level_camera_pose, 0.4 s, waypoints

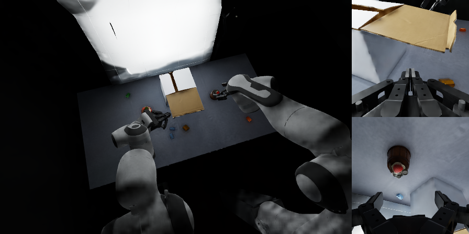R 254 878 457, -47 81 35, -62 -2 -79, 85. L -47 896 309, 69 48 54, 62 -2 -78, 1. Camera 1009, 0 95 32, 100 0 0
R563719364453581535438498421085 L488724327569548554562498422001

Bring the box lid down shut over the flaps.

R568724364454581537437499422085 L493721325570547554561500421000
